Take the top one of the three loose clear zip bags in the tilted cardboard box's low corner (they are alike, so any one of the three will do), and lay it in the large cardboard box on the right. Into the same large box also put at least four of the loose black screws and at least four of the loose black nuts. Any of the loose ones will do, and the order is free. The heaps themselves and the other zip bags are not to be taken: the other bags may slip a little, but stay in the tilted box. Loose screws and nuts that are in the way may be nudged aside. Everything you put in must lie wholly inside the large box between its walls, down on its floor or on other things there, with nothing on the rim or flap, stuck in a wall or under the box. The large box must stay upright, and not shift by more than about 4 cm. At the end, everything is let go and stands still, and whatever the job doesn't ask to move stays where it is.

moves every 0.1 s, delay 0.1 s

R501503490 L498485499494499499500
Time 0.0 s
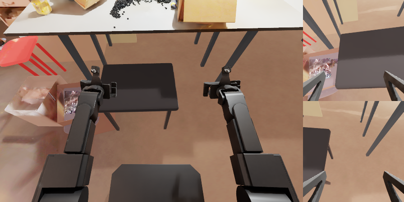C560 R578634348511556582599486496099e581608230 L442633348493555583599513500100e434609231

R503506481 L498470498488497497500
R503509475 L496453505494497497500
R503509474 L493444511497497498500
R504504477 L489449505493497497500
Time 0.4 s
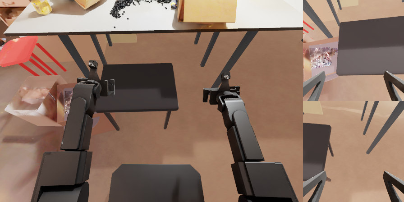C560 R577638340511557582599485497099e581609224 L441626345492573568600510501100e434608236

R505503479 L488455503493497498500
R506505477 L484454503494496499500
R506506475 L485455500492497497500
R506505477 L485458501494497498500
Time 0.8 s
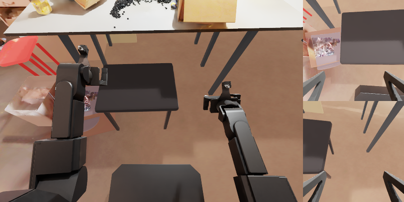C560 R577641333511556582599485497099e581609216 L437615342493583555600506503100e429604244

R506506476 L482458501494496499500
R506504476 L483460497490497497500
R506504477 L469462495490501511500e380387539
R506506476 L472459496491500509500e428396534
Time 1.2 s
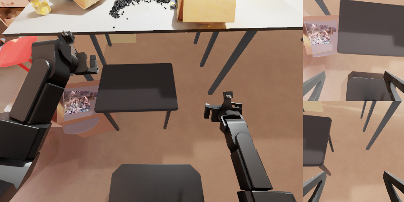C560 R578645322511557582599485497099e581607207 L426600340492592540599503513100e399580256

R506504477 L492466492488502499500
R506505478 L487471492490500502500
R506506476 L478468493491497502500
R506505477 L482469492489499499500
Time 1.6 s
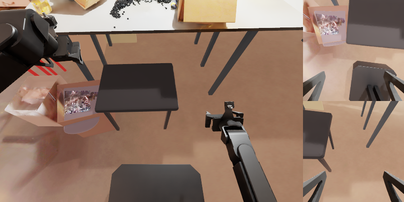C560 R578648315510556582599485497099e581606200 L424590337497597524599500512100e382551265

R506504478 L479470495492498501500
R505502486 L485482498496497502500
R505500490 L487489497496497501500
R505498491 L489490495493498499500e497471500
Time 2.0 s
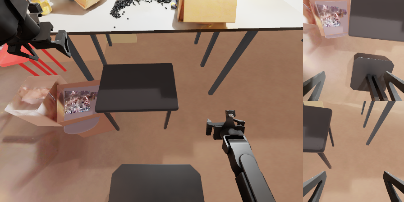C560 R579650308510557582599485497099e581604194 L420581334498599513599500513100e378532266

R505501488 L484483498495497501500e496468499
R504501489 L483482502498497502500
R505500492 L490490498497498500500
R505498493 L491494497497498500500
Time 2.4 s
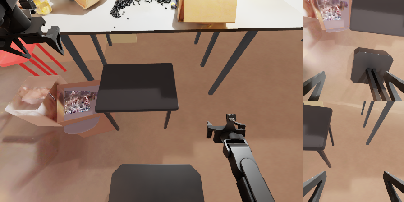C560 R579651305510556582599485497099e581603191 L417577332499600505599500514100e377523266

R505499493 L491491499498498500500
R504499493 L491490499498497500500
R505499494 L491491499497497500500
R505498495 L492492499
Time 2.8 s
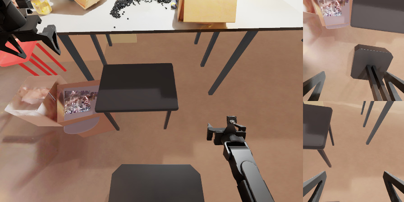C560 R579652303510556582599485497099e581603189 L415575331500600500599500515100e377519266

R505498496 L492494501
R504497498 L495497500e499492498
R504497498 L496498500
R504497499 L495496501
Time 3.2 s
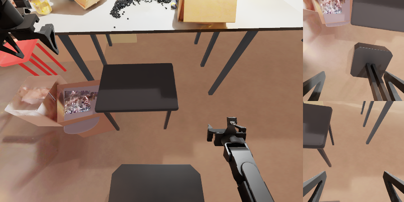C560 R579652302510556582599485497099e581602189 L415575331500600499599500516100e377517266

R504497499 L496496501
R503498499 L497497501
R502498499 L498497501
hold
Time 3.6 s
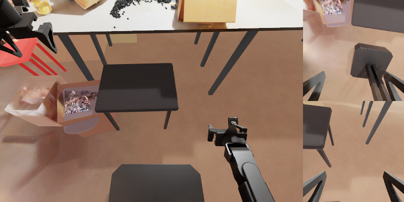C560 R580652302511556582599486497099e581602189 L414574331500600500599500517100e377516266

hold
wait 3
B505502497
B510503495
B514504493
